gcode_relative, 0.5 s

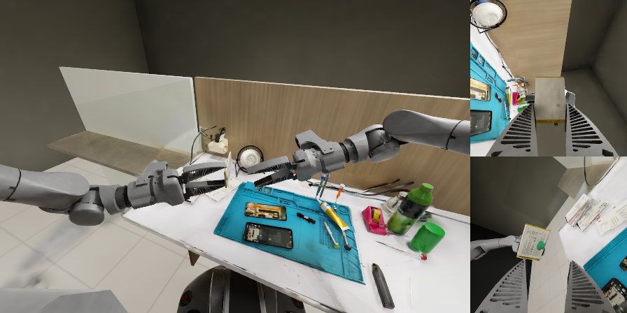R 209 -29 229, -2 94 -34, 43 -30 -85, 80. L 196 69 246, 27 -96 8, -16 4 99, 59. Base. Camera -236 28 569, 86 1 -52, 1 -100 1

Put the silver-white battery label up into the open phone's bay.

T1 G91 G1 X6.4 Y9.3 Z34.4 A8.3 B10.4 C-5.9 S80.2
T2 G91 G1 X-3.4 Y-12.4 Z15.6 A-3.9 B0.6 C0.3 S52.6
